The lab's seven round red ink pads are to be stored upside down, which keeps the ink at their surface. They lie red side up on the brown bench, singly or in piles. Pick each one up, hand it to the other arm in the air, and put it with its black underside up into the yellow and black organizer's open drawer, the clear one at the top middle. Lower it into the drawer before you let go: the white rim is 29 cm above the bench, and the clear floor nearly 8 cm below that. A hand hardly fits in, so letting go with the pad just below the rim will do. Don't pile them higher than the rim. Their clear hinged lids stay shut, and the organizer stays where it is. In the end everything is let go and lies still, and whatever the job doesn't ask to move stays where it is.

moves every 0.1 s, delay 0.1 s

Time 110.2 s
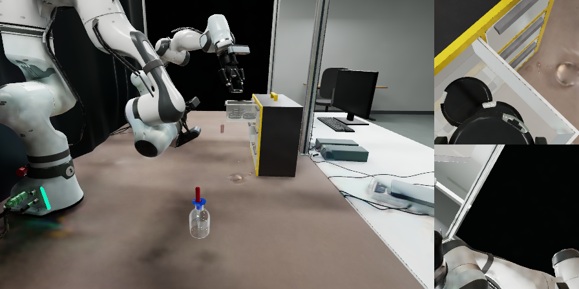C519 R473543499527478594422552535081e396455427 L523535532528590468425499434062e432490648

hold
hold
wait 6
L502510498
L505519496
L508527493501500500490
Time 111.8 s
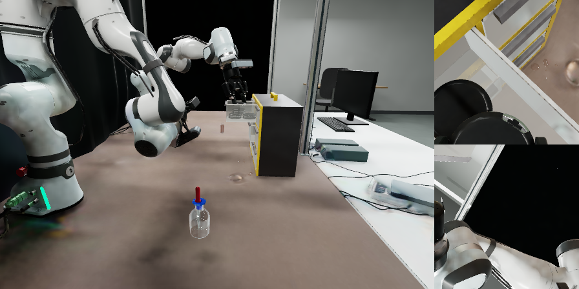C519 R473543499527478594422552535081e396455427 L527550528527591469425500434062e434500643

L500504499499500500514
L500502499499500500508
L500500500500500500508
hold
L497489502
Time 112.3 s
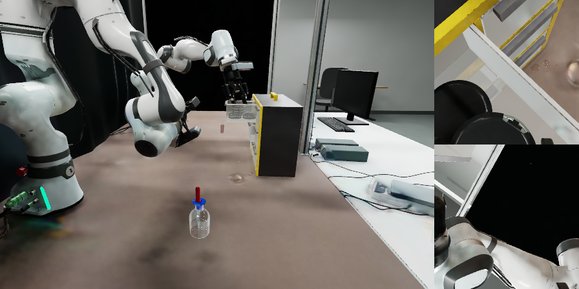C519 R473543499527478594422552535081e396455427 L527552528528591469425500434069e434500643

L497480504
L494471507
L492471508
L492473508
L492474508
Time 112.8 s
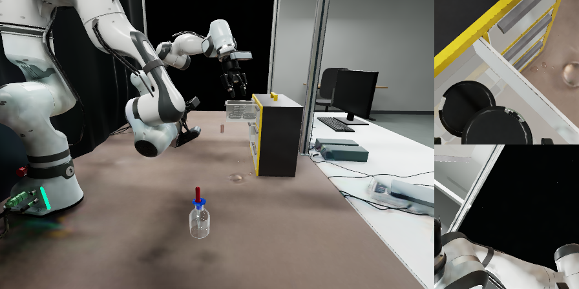C519 R473543499527478594422552535081e396455427 L525539530528591469425501434069e433494645

L492473508500500501511
L491473508500500501511
L491474508500500500509
L491475508
L492480506
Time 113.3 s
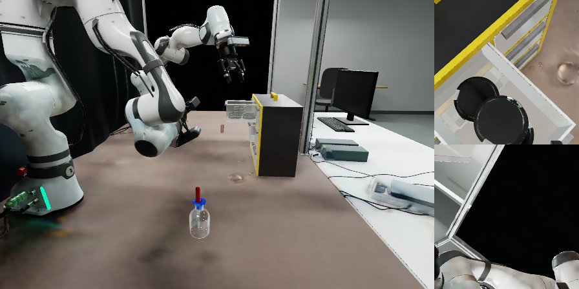C519 R473543499527478594422552535081e396455427 L522525534529591469425501434080e430487648

L495485505
L497494502
hold
hold
hold
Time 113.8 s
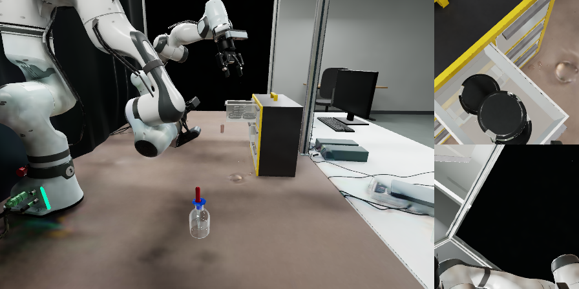C519 R473543499527478594422552535081e396455427 L520520536528591469425501433080e429485649

hold
hold
hold
hold
hold
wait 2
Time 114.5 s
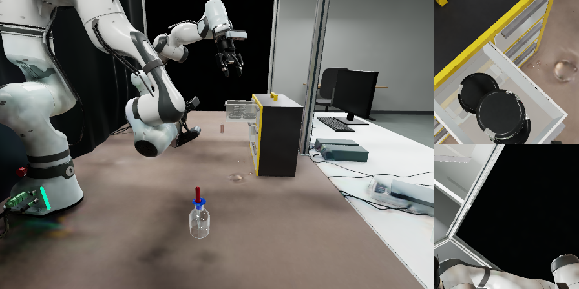C519 R473543499527478594422552535081e396455427 L520520536528591469425500434080e429484650

hold
hold
hold
hold
hold
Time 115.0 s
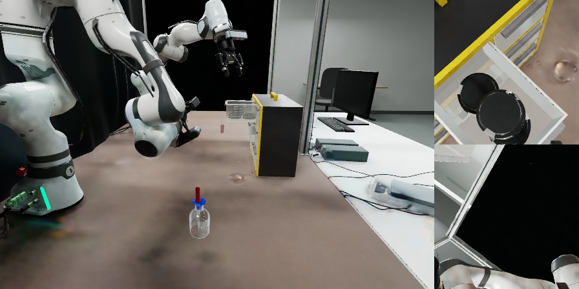C519 R473543499527478594422552535081e396455427 L520520536528591469425500434080e429484650

hold
hold
hold
hold
hold
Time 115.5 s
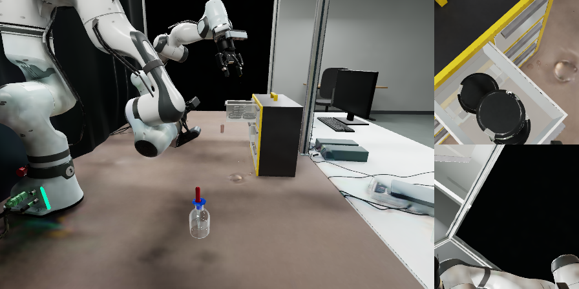C519 R473543499527478594422552535081e396455427 L520520536528591469425500434080e429484650

done
